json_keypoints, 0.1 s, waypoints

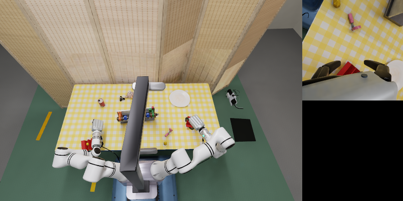R 339 -368 193, 19 32 -93, 86 41 32, 48, tips -7 66 135, -6 134 142, -14 89 85, -32 88 81, -51 93 79. L 384 353 95, 17 13 -98, 98 -9 16, 25, tips 13 72 133, 16 120 140, 20 86 84, 37 87 77, 56 94 73. Camera -163 -44 1365, 53 -3 -85, -5 -100 1
{"right": {"points": [315.9, -406.6, 303.8, 309.4, -381.8, 181.7, 367.8, -353.9, 203.4], "thumb": [-7.0, 66.0, 134.6], "index": [-5.7, 133.8, 141.7], "middle": [-13.8, 88.7, 85.3], "ring": [-31.9, 88.1, 81.1], "little": [-51.0, 93.2, 78.5]}, "left": {"points": [363.9, 337.7, 212.0, 406.3, 351.2, 98.3, 362.4, 355.4, 91.2], "thumb": [13.0, 72.2, 133.3], "index": [15.6, 120.5, 139.8], "middle": [20.3, 86.5, 84.1], "ring": [37.4, 87.5, 77.2], "little": [55.5, 93.8, 72.5]}}

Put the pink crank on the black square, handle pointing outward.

{"right": {"points": [315.4, -406.6, 303.7, 307.8, -382.7, 181.0, 369.4, -353.1, 204.1], "thumb": [-7.0, 66.8, 134.4], "index": [-5.7, 132.1, 141.4], "middle": [-13.9, 88.7, 85.4]}, "left": {"points": [356.6, 349.7, 230.9, 389.7, 329.8, 116.8, 370.3, 331.9, 112.6], "index": [15.6, 120.2, 139.7], "middle": [20.2, 86.5, 83.9]}}
